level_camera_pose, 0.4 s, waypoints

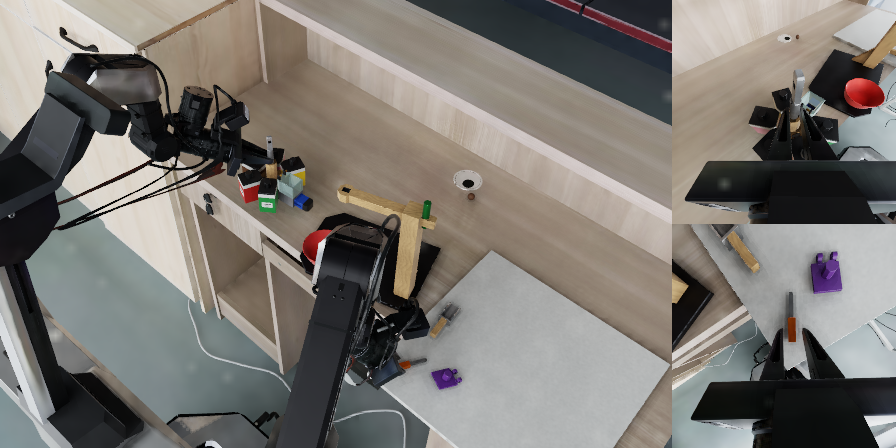R 108 1045 590, 54 83 15, 28 0 -96, 23. L -139 945 1005, 91 40 10, 11 -1 -99, 12. Camera 1073, 0 75 66, 100 0 0
R527761397554583515528500404023 L465736501591540510511499401012

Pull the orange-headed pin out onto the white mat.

R527761397554583515528499404024 L464740504591539511512500401000
